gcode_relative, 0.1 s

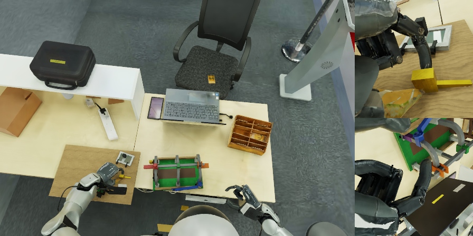R 257 -182 237, 4 95 -30, 92 9 39, 36, tips 26 106 127, 18 149 137, 2 107 74, -19 110 78, -39 109 74. L 365 349 25, -1 -26 -97, -96 28 -6, 26, tips 55 -113 114, 58 -145 129, 28 -105 68, 7 -114 72, -12 -119 68. Camera 74 43 1320, 46 1 -89, 5 -100 1

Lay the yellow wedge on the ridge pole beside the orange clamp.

T1 G91 G1 X0.0 Y0.0 Z0.0 A0.0 B0.0 C0.0 S40.4
T2 G91 G1 X0.0 Y0.0 Z-1.8 A0.0 B0.0 C0.0 S30.3
